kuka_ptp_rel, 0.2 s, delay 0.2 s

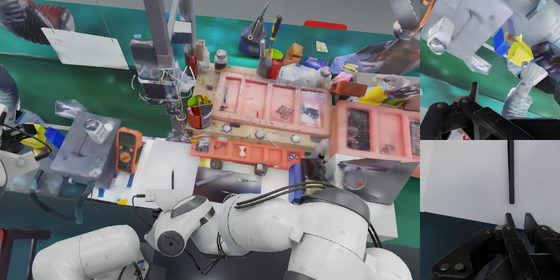R joints 70 24 2 -126 -66 156 -58, 209 209 49, 44 18 -88, 17 -98 -11, 19. L joints 25 -64 16 -154 15 118 -3, 244 600 424, 38 26 -89, -57 82 0, 87. Camera -12 38 1136, 42 6 -90, 15 -99 0

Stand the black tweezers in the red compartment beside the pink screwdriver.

R: PTP_REL {A1 -0.65, A2 0.56, A3 0.26, A4 0.73, A5 0.86, A6 -0.20, A7 -1.75}
R: GRIP(19.4)
L: GRIP(87.2)
